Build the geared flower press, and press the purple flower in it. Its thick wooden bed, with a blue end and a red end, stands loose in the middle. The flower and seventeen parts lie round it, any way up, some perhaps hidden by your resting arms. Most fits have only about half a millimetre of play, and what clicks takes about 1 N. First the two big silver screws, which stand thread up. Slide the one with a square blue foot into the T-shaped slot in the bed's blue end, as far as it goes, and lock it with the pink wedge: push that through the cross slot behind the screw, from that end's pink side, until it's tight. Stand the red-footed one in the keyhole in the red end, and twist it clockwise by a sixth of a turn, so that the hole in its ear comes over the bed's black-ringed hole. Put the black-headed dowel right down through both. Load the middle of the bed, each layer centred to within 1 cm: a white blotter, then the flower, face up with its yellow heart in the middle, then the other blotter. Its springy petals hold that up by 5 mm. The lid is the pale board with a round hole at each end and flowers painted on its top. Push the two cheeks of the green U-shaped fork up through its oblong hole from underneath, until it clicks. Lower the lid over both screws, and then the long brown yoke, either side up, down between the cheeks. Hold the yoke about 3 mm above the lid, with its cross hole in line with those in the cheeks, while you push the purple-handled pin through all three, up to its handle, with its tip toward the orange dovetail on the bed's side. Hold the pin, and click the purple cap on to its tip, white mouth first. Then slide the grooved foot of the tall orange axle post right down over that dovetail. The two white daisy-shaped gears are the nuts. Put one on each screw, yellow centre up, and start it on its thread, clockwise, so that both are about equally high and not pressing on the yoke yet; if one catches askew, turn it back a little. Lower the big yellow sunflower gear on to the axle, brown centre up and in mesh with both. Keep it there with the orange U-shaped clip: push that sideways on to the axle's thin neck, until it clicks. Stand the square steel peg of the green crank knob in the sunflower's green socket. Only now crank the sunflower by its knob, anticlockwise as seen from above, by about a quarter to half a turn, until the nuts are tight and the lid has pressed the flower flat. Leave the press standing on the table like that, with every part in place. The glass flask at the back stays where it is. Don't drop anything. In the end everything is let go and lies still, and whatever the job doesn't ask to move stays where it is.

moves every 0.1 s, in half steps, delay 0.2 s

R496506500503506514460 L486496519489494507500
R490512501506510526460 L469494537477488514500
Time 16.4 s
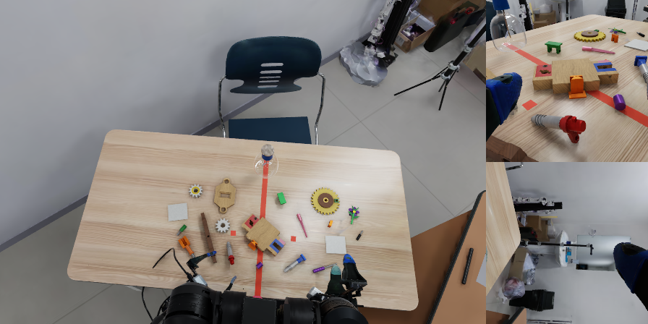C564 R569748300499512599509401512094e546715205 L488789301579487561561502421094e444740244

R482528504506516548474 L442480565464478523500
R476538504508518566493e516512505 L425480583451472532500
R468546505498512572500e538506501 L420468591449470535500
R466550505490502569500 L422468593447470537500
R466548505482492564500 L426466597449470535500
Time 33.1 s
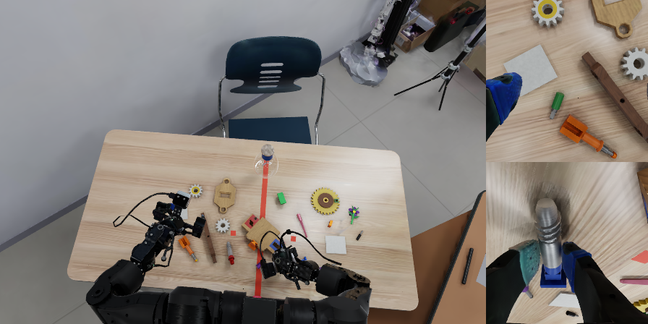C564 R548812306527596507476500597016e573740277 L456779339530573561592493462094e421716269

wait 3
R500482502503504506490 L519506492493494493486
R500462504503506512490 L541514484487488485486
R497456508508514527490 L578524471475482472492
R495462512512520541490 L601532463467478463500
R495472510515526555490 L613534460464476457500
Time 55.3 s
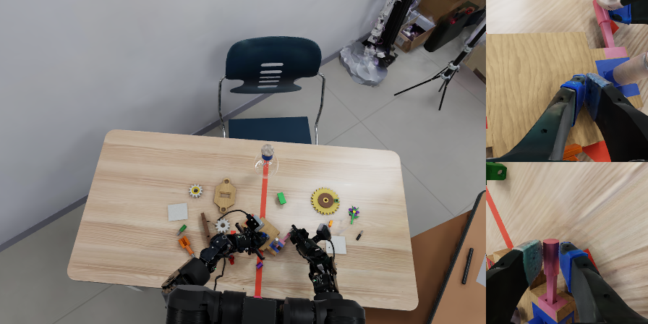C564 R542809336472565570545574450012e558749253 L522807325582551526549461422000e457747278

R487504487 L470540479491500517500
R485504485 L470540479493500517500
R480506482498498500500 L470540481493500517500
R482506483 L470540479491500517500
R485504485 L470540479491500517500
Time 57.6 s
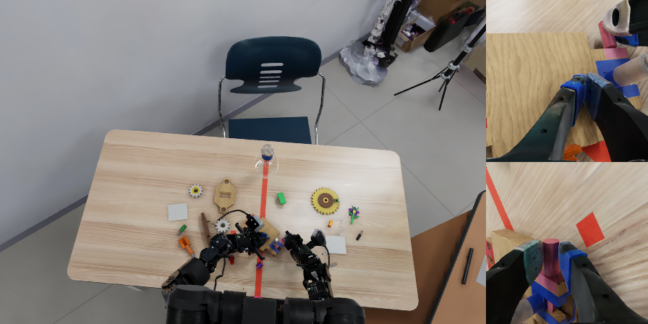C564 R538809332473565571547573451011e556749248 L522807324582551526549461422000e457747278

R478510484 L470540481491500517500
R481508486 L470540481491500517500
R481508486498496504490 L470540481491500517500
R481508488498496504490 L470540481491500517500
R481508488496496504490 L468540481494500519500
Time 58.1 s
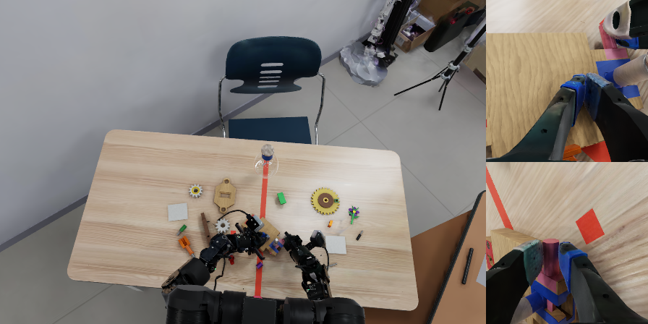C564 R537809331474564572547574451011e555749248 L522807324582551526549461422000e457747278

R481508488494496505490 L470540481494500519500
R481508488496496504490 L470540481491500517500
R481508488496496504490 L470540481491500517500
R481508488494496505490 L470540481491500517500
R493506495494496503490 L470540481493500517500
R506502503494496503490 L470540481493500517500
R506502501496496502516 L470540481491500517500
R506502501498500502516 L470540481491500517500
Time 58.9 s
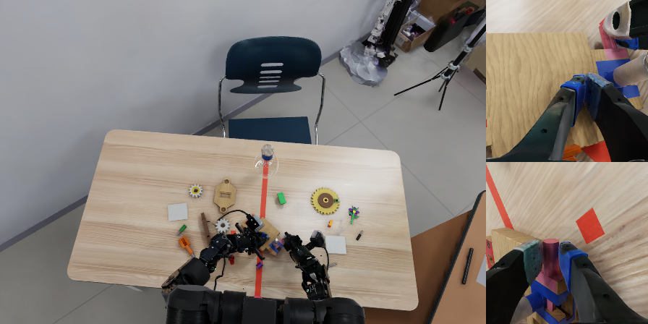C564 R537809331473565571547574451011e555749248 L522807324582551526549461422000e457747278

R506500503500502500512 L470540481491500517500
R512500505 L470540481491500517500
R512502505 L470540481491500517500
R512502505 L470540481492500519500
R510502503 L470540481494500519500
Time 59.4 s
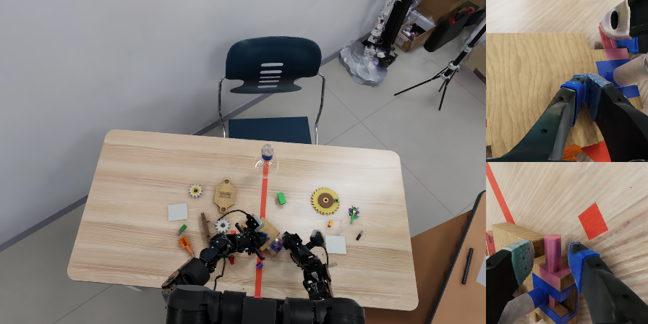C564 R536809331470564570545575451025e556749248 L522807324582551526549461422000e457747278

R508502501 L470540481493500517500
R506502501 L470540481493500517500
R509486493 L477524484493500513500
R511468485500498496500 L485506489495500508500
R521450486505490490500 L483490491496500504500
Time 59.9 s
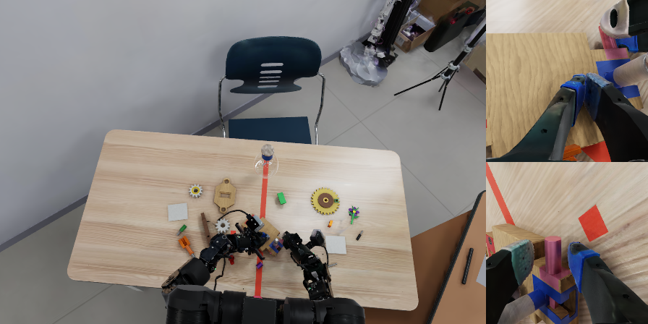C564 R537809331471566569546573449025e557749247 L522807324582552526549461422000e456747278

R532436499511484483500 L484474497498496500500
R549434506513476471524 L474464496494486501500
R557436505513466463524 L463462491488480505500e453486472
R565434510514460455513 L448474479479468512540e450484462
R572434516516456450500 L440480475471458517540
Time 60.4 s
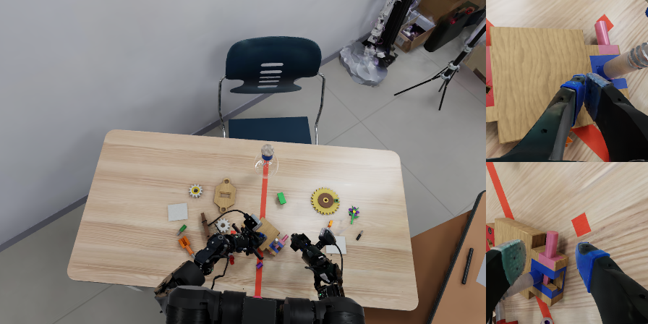C564 R548798327475570567567562460048e567745243 L518801323578556528556459428000e451746274

R572436516516454450500 L437484467465452517531
R571438514514454451500 L437486467466448519512
R569438514514456453500 L439488465464448519500
R567440512514456453500 L443488467463448517500
R551452510511466463500 L443486473465448517500
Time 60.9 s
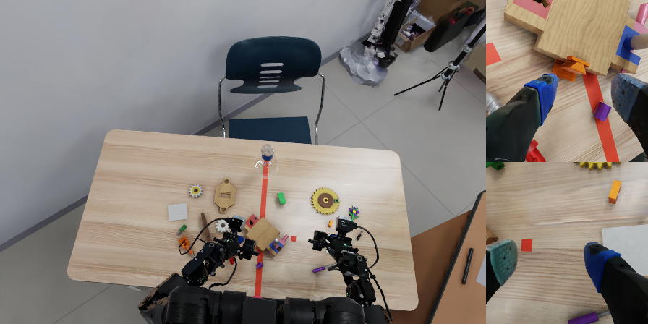C564 R569786328483574565597526496049e584735244 L504796317550578538587457475041e444744265

R533464507508474473500 L446484477468448519500
R508480503505484488500 L456496482473458514500
R496490502502492498500e498502498 L471508487479466510500
R488494501502494502500e494508499 L487518485482474504500e565528464
R488494501 L499518488488482499500
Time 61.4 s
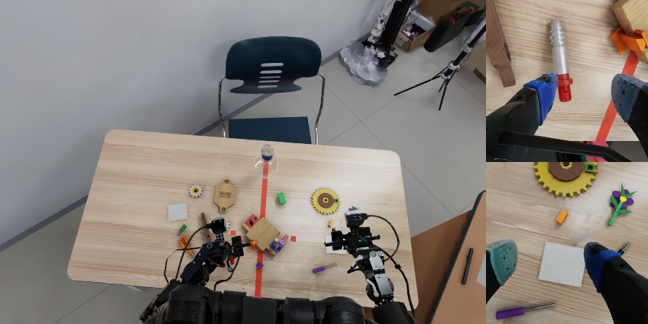C564 R579780329489574566599503513049e591728245 L492794313521593531594472522041e447746261

R490496501 L501512492494492499500
R488494503 L498504496
R492496503 L496502498
R494496503
R496498500
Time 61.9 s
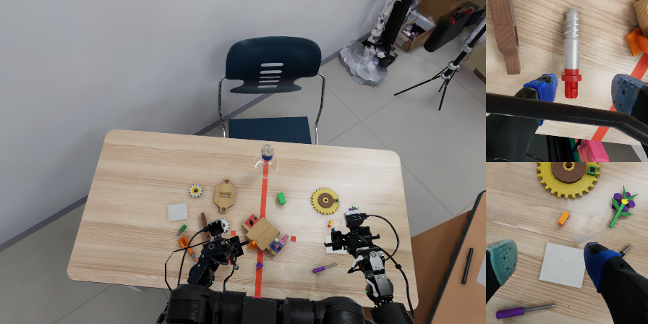C564 R578779329487574566599504515049e591728244 L492796312519594527592473529041e454748258

hold
hold
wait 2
L500510498
L502520498500500496500
L506532497499498494500
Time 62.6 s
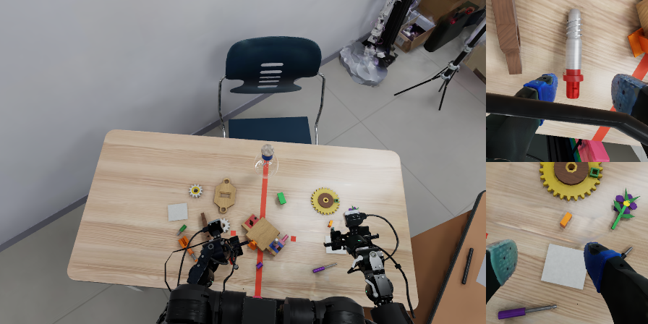C564 R578779329487573567599504515049e591729244 L491797312518594528592473530041e455749257

L504538500499496494500e543510482
L506532497497498494500e545510482
L508526497497496494500
L508520501
L504518504
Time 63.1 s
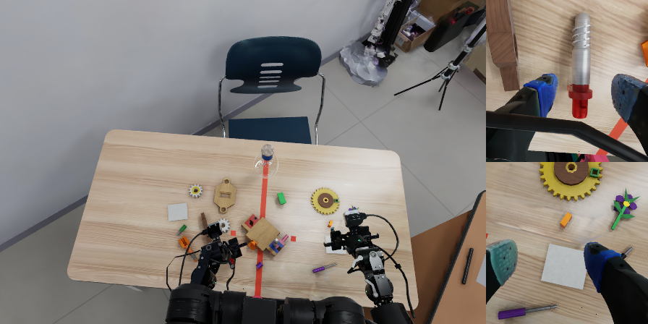C564 R578779329487573567599504515049e591729244 L492804313522594528590469531041e461750254

L504514504502498498500
L504512504
L504512504
L504514502
L502508504
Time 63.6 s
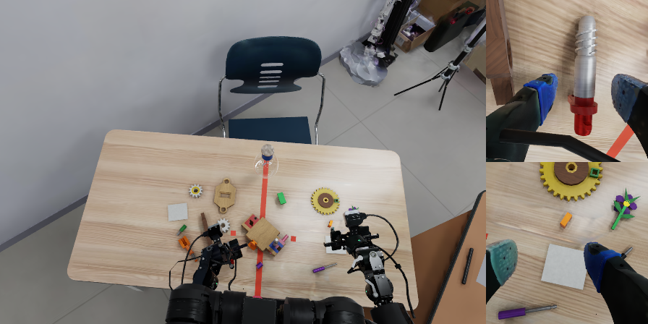C564 R578779329487573567599504515049e591729244 L492809312522593528590469532041e463750254

L503502506500500498460
L503498506500500498460
L502498504502500498473
L502498504502500498485
L502498502500500500485
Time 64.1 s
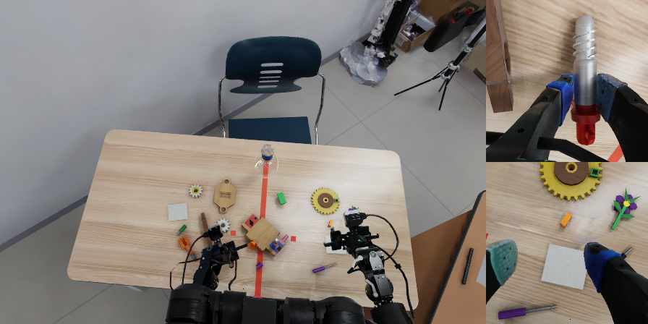C564 R578779329487573567599504515049e591728244 L493810313523593527589468532016e463750255

L502498502500502500485
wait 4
R478492496499496512487 L496480504505502506490
R457482492500492522486 L495462507507506509490
R424466485503486536492 L496452524524514518490
R402456479504482548500 L495452539537520527490
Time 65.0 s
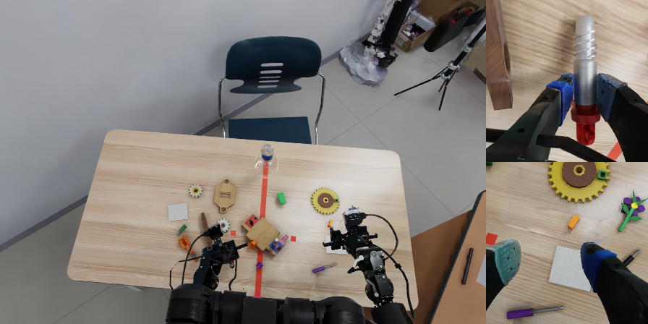C564 R573777329479571567598512518038e590729243 L493806314521593529590470530016e463750254

R389452476505480552500 L502454546547526532490
R391452475503480552500 L505456552553530533490e505498484
R390450478503478552500 L510454549555534533490e504498480
R392450479505478552500 L516450545555532531490
R400462487504482546500e458542506 L525448538555536529490
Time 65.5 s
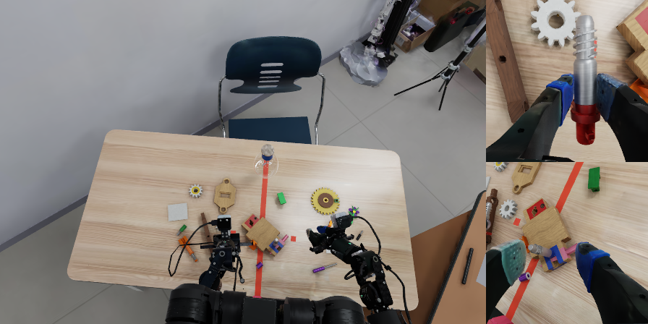C564 R547763324439549562577553535037e587731241 L490796327507576564600492499016e460749253

R409472498503486538500e451548512 L525446536555540531490
R434484506502492524500 L529448530553542529490
R458496506499496512500 L530450523553544527490
R482502504 L534450517551546528490
R494506503 L535450513551548528490
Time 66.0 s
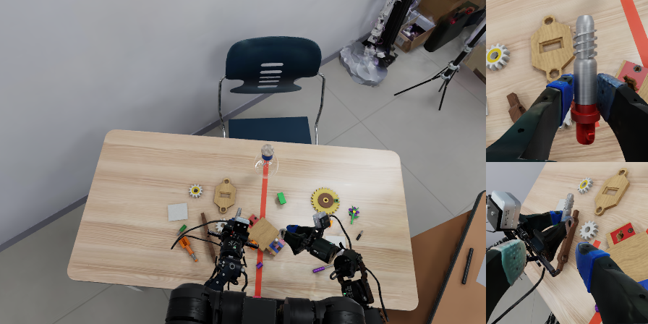C564 R526756322421526555554571544037e579739242 L497784337520539590592525469016e455748253

R502506502e484510497 L541452504548552524490
R500506500e480512498 L540456496546554524490
R502504502 L537462489542556524490
R502504500 L535466483540558525490
R502504500 L532472477538560523490
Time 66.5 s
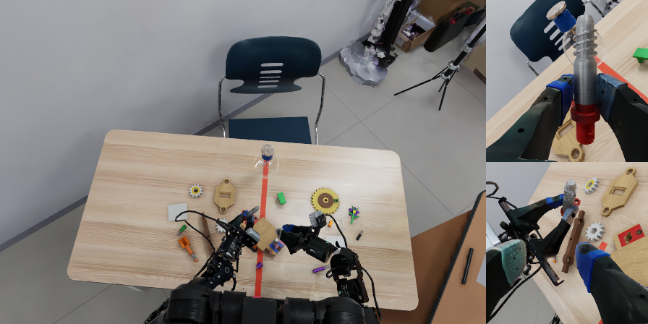C564 R525756322420525555553572544037e576741243 L506773339557508582563559450016e446745259

L530476471534562523490
Re482510498 L516484478524548518490
Re480510498 L509488485517534513490
L503494494511516507490
L500498500504504504490
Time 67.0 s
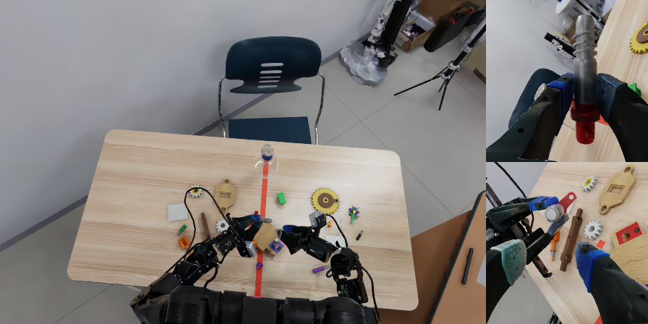C564 R525756323420526555554572544037e575741243 L512767334587503548527580446016e439740267

hold
hold
hold
hold
hold
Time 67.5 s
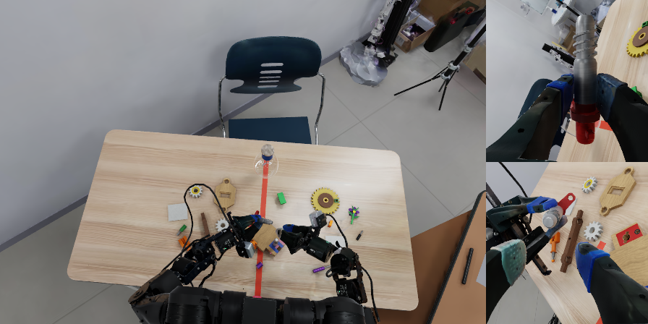C564 R525756323420526555554572544037e574742243 L512767334588503547525581447016e438740269

hold
R494500503510496495500
R488502505517492488500
R479502512523490486500
R473502516527488486500
R479500512517492492500
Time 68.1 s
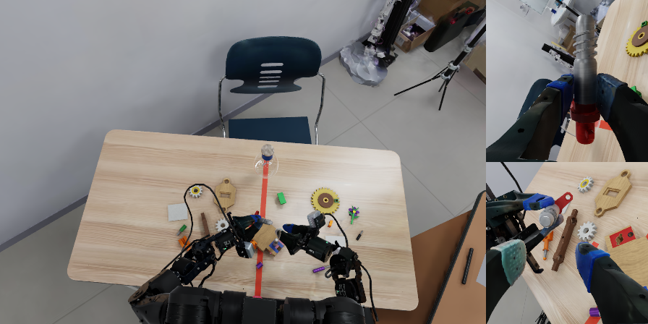C564 R524758323420527554557562553037e573743244 L512767334588504547525581447016e438740269

R483502510506496497500
R483502510504498498500
R483502510
R487500507504500500500e511498511
R489502509e513496511
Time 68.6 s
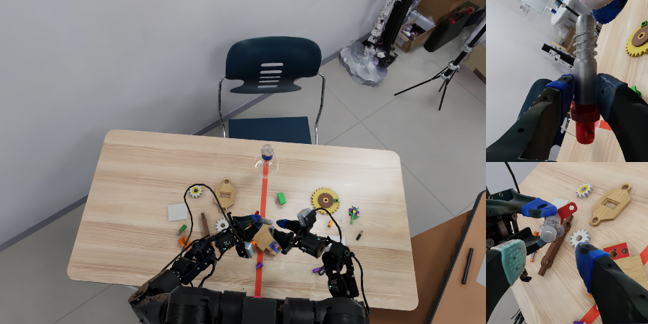C564 R520759326419527553558554561037e571744247 L512767334588504547525581447016e438740269

R491506507
R489504509
R491502509
R494498505500500502464
R498498502500500502464
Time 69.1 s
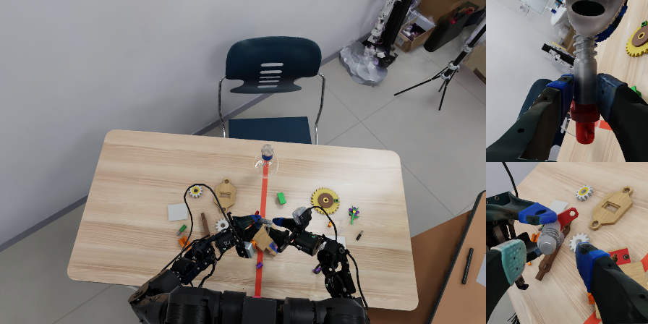C564 R517760328419527553558553562037e572745249 L512767334588504547525581447016e438740269

R498498502500500500479
R500500502500502500485
R502498502500502500485
R500500502500502500485
hold
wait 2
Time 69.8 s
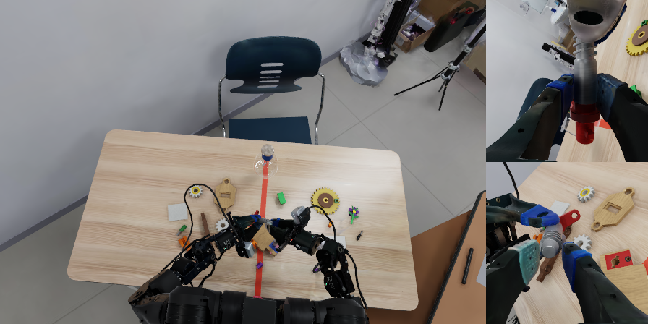C564 R517760328419526553558554562016e571745250 L512767335588504547525581447016e438740269

hold
L500500498500502500517
L500500498500502500517
L500500500500500500514
R498496498
hold
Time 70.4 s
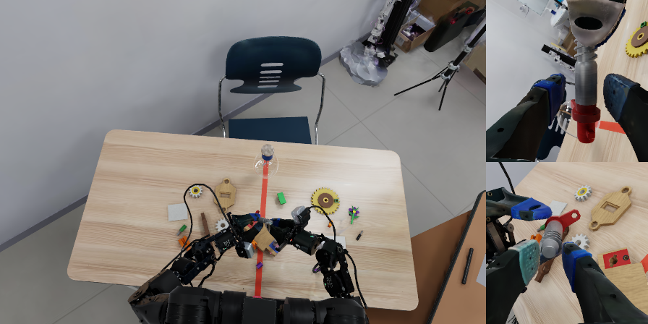C564 R517761328420527553559553561016e571745250 L512767334589504546524581447031e438740269

hold
hold
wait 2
L485498491
L472496482
L474500482500500500500
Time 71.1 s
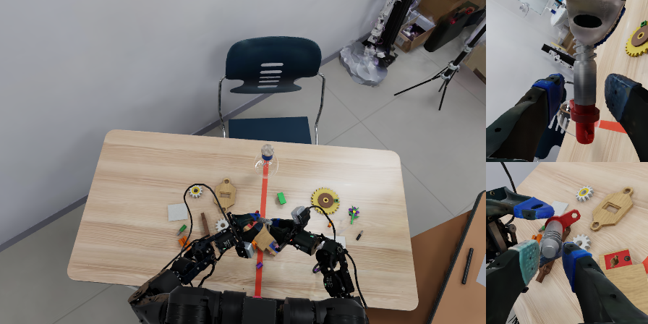C564 R517760328420527553558554561016e571745250 L512766334589503546524582447032e437739268

L477502486
L479500488
L479500490
L483500489
L485500491
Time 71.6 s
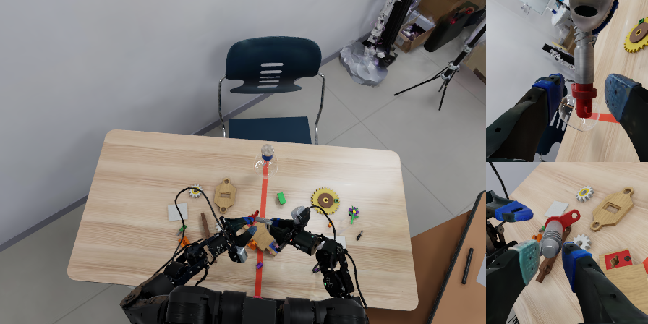C564 R517760328419527553558554561016e571745250 L506767331589503546524581447032e434736266

L485500491
L485498491
L487498493
L493500495
hold
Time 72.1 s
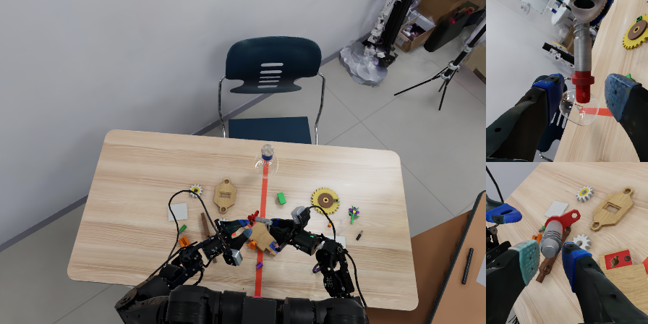C564 R517760328419527553558554561016e571745250 L503767329589504546524581447032e432734264

hold
hold
hold
R496512502499490486490 L486528479474500500540
R493524507500480474490 L472556458446502503540
R486538519502468454490 L465576447432502506534
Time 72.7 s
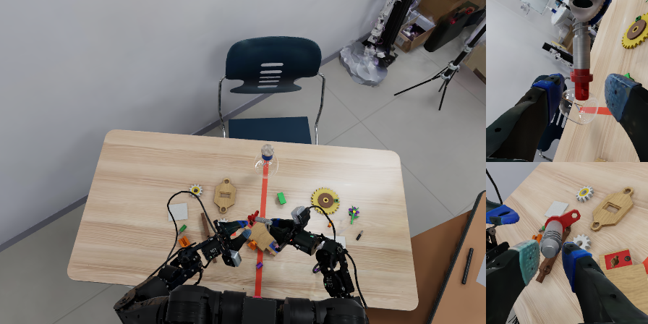C564 R516761328419529551558552562016e571745253 L502768327588506546525578442045e431733264

R480550526503458440490 L465578447432502506515
R477550532502454436490 L469578447432502506506
R477550534502454434490 L468578451434500506500
R477550534502454434490e466466617 L480546474462500503500
R477550534502454434490e454456613 L491518493488500503500
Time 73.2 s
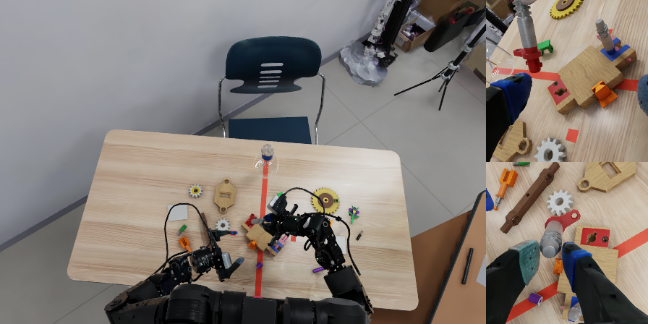C564 R513774333431569522550523583016e569742273 L495786312589532532522531408079e427729262

R483554534503460440490
R484556527502466450490
R495550516499480466490
R499536510500490480490e479474530
R503518508501498492490e498480520
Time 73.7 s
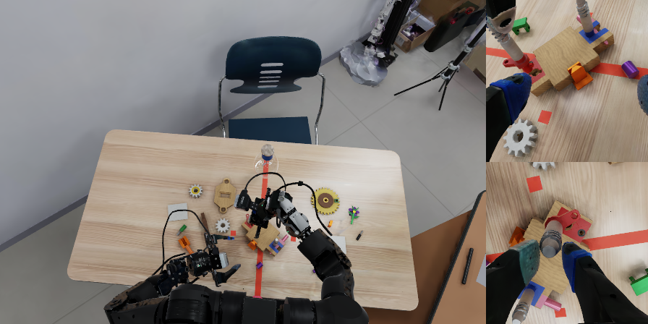C564 R508787338465594505526505596016e558735293 L493788310588535530521527406080e427728262

R507504507
R505498506
R502498504
R500498504
R502500504
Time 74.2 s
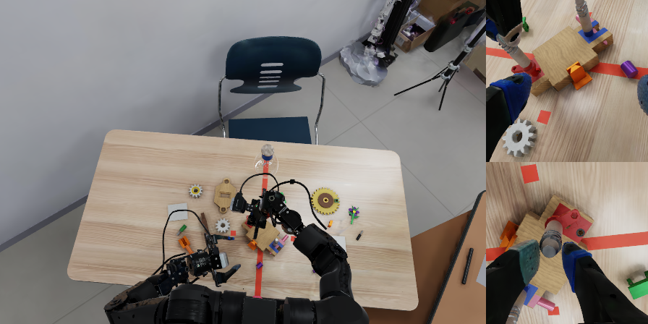C564 R509790339469595504524504597016e556732296 L493788310588536530521526406080e427728262

R500498504
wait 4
R504500504
R509502507
R513502511
R515502509e511480515
R510502505e511482513
R508502503
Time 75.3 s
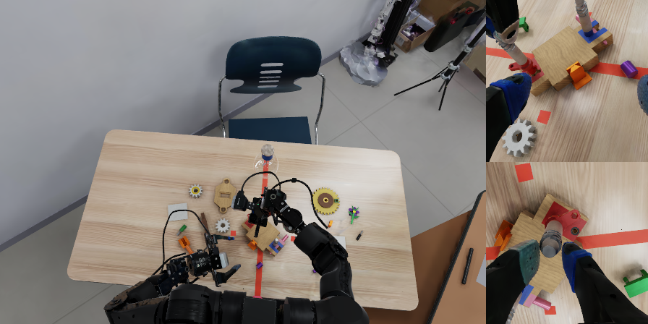C564 R510789341467594505525504597016e556731297 L493788310588536530521526406080e427728262

hold
hold
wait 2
R496504498
R493510495
R498508496
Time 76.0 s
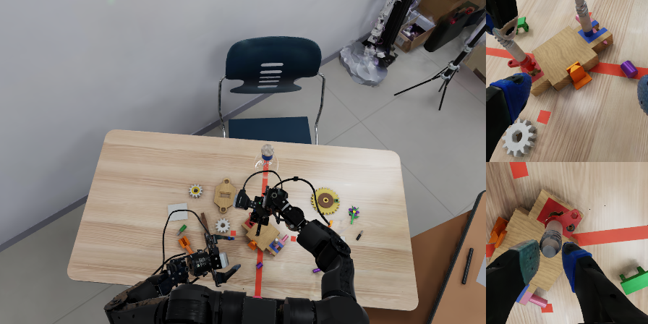C564 R511790341468595505525503597016e558730298 L493788310588536530521526406080e427728262

R498504496
R500504498
R500504498
R500502496
R498502496
hold
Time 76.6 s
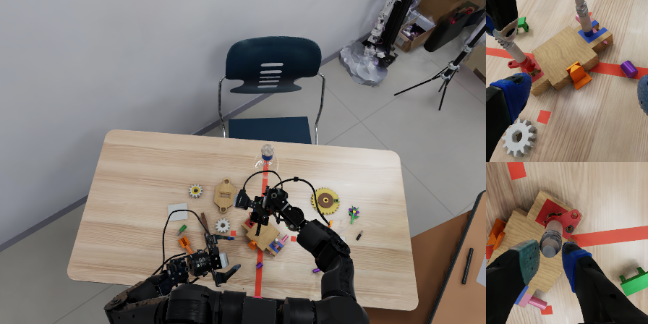C564 R511790342469595506526503597016e558730298 L493788310588536530521526406080e427728262

R500504496
R501504492
R501504494
hold
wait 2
R502504500
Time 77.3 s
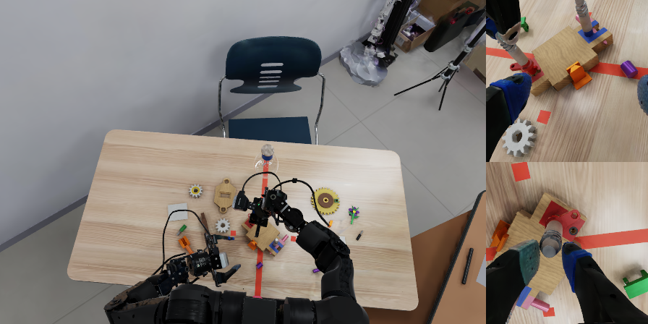C564 R510791341468595505525503597016e557730298 L493788310588536530521526406080e427728262

R500508498500498498490
R498510498
R498510498
R498508498
R500504498
hold
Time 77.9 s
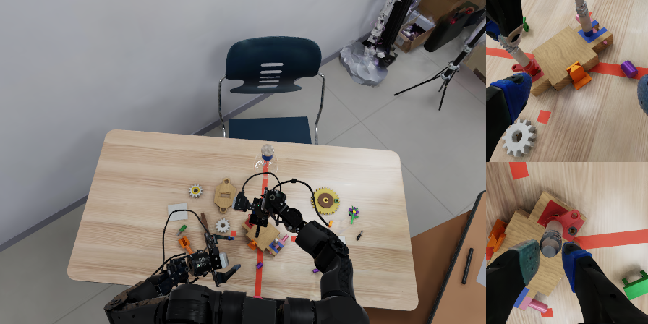C564 R510792341469595505524502597016e557730298 L493788310588536530521526406080e427728262

hold
R500508498
R500514498
R500512498
R502512498
R502514498
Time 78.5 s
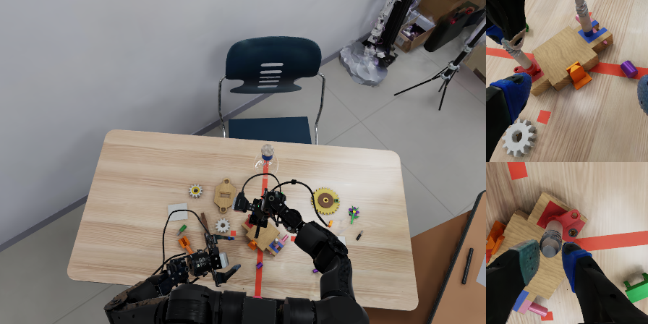C564 R510794341469595506525502597016e556731298 L493788310588536530521526406080e427728262

R502514498498500500490
R502516496496502498490
R502510496
R502504496
R502504496
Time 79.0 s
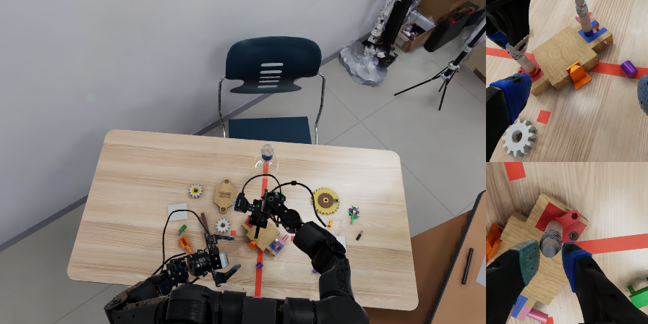C564 R510796341469595505525503597016e555731297 L493788310588536530521526406080e427728262

R500504496
R502504496
R502504496
R502504496
R502504496
R502504496
R502504496
R502504496
R502502498500516500490
R504502498500530500490
R502502496500534500490
R502502496498532500490
R502502496498532500490
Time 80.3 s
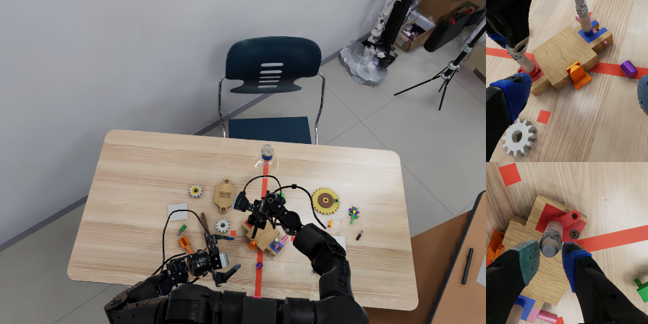C564 R510796341470595510541503591016e555732296 L493788310588536530521526406080e427728262

R502502496500534500490
R500500496500534500490
R496500496498532502490
R498500496498530500490
R500500496500532500490
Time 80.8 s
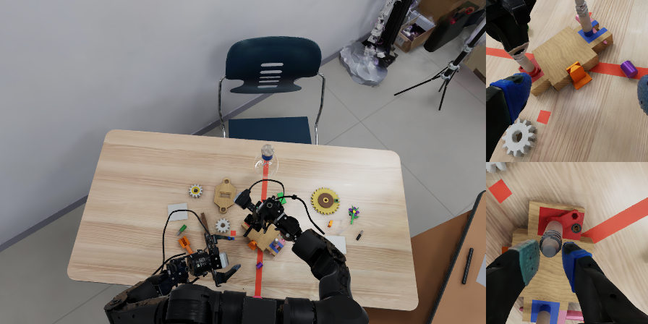C564 R509796340474595518566504575016e555735293 L493788310588536530521526406080e427728262

R500500496500532500490
R498500496500532500490
R500502496498534500490
R500500496498532500490
R500500496498518500490
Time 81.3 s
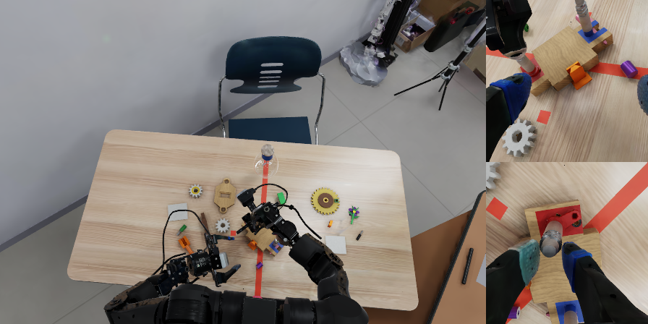C564 R508796340480595525585504552016e554737291 L493788310588536530521526406080e427728262

hold
hold
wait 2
R500500498500514500490
R500500498500524500490
R500502496498528500490
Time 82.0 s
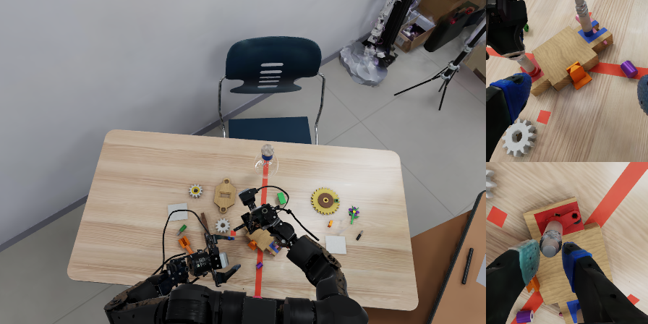C564 R508796340483595528591504542016e552738290 L493788310588536530521526406080e427728262

R500502496498528500490
R502504498498528498490
R502504496498528498490
R502504496498518500490
R502504496498506500490
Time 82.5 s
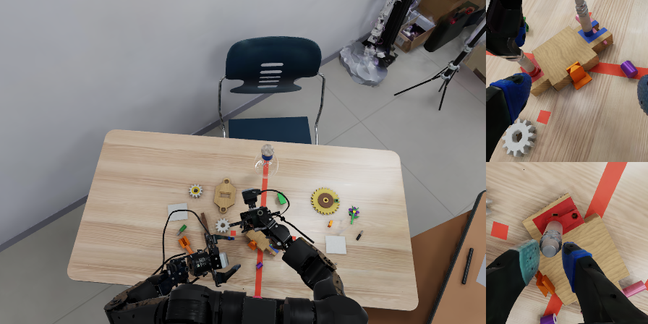C564 R507796340491595531598503519016e550739289 L493788310588536530521526406080e427728262

R502504498
R502502498
R504504498
R502504498
hold
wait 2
